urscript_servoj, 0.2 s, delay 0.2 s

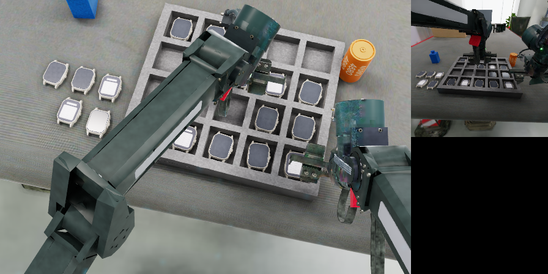R joints 12 118 81 -32 5 15, 442 -164 50, 30 -1 -95, 3 100 0, 51. L joints -27 159 148 -52 -11 -19, 584 35 59, 46 -2 -89, 3 100 -1, 40. Camera 178 1 803, 34 8 -94, 22 -97 0
servoj([0.2137, 2.0667, 1.4078, -0.5612, 0.0812, 0.2579]) # right
rq_move(105) # right
servoj([-0.4640, 2.7696, 2.5893, -0.9152, -0.1951, -0.3307]) # left
rq_move(139) # left

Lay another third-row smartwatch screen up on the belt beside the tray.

servoj([0.2135, 2.0803, 1.4065, -0.5436, 0.0826, 0.2509]) # right
servoj([-0.4721, 2.7780, 2.5780, -0.8883, -0.2025, -0.3363]) # left
